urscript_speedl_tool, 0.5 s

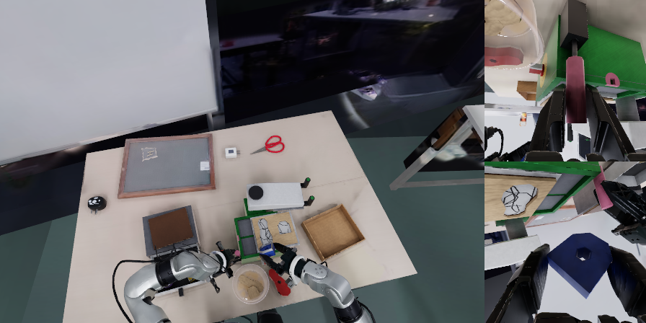R 87 896 197, -72 47 51, -67 -29 -68, 52. L -11 965 200, 52 78 35, -56 0 83, 17. Camera 1067, 1 87 50, 100 -1 0

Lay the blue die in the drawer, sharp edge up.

speedl(in_tool([0.000, 0.000, 0.000, 0.00, 0.00, 0.00]), a=5) # right
rq_move(144) # right
speedl(in_tool([-0.001, -0.002, -0.005, 0.01, 0.00, 0.00]), a=5) # left
rq_move(136) # left
